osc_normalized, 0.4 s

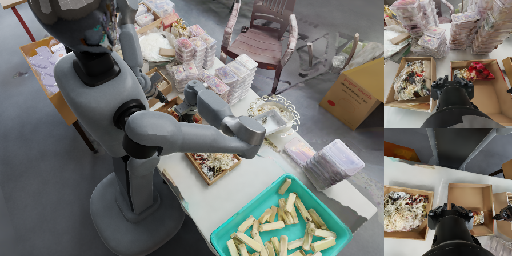R 269 4 81, -20 8 -98, -9 99 10, 13. L 310 218 82, 49 10 -87, 8 -99 -7, 18. Camera -106 -595 1220, 31 43 -84, 82 -58 1

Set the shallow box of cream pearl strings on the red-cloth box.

[-0.030, -0.355, 0.302, -0.333, 0.148, 0.080, 0.57, 0.039, -0.216, 0.108, -0.036, 0.010, -0.050, 0.63]
